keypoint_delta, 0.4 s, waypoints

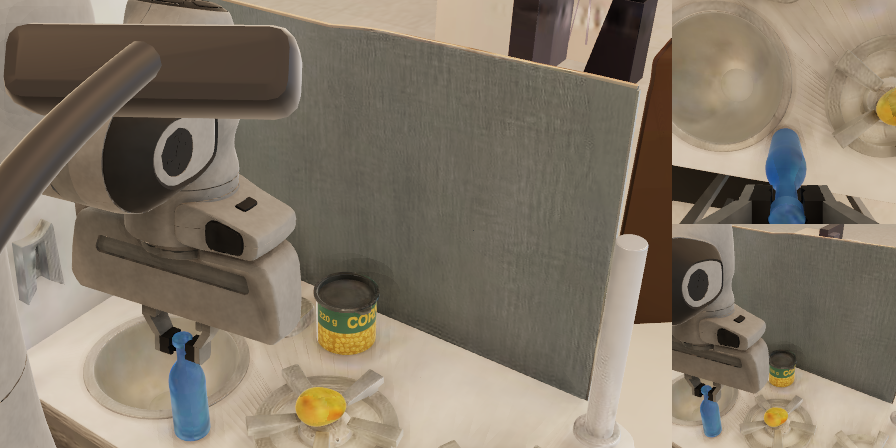R -128 492 603, -6 99 -13, 90 0 -43, 16. Camera 590, 0 53 85, 100 0 0

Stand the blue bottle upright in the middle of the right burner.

R501489499505500497493500503
